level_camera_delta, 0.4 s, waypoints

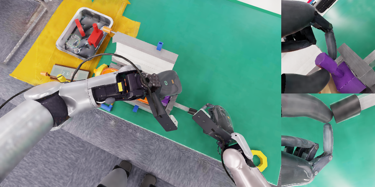R 233 713 126, -60 73 33, 49 0 87, 3, tips 43 119 77, 47 113 138, 32 95 72, 10 104 72, -13 111 70. L 98 656 177, -2 100 8, -93 1 -37, 16, tips 38 -127 86, 44 -125 146, 18 -97 70, -3 -104 71, -18 -108 68. Camera 759, 0 96 28, 100 0 0

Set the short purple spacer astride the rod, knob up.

R505498497500499501498t500500500i500500500 L500500500500500500524t503501522i501493503r500500500
